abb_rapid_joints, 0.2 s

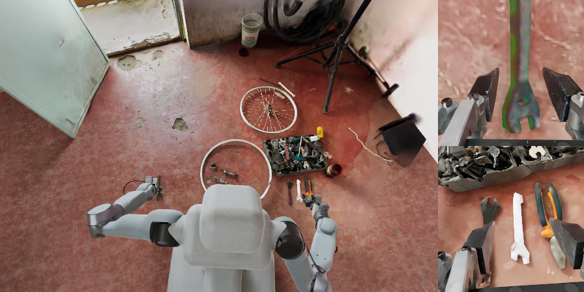R joints -105 63 61 89 23 -15 -30, 276 -541 151, 71 0 -71, -1 -100 0, 57. L joints 59 -21 28 -81 -91 19 -15, 275 483 25, 23 3 -97, 15 -99 0, 44. Camera -21 31 1557, 40 2 -92, 6 -100 0
T_ROB_R: MoveAbsJ [-104.6,62.7,61.4,89.1,23.4,-15.0,-29.9], vmax, fine, tool0;
T_ROB_R: g_MoveTo 57.5;
T_ROB_L: MoveAbsJ [58.8,-21.1,28.3,-81.1,-91.1,18.8,-14.7], vmax, fine, tool0;
T_ROB_L: g_MoveTo 44.0;

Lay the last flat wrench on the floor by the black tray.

T_ROB_R: g_MoveTo 57.7;
T_ROB_L: MoveAbsJ [58.7,-21.7,28.4,-80.2,-90.7,18.7,-14.3], vmax, fine, tool0;
T_ROB_L: g_MoveTo 43.3;
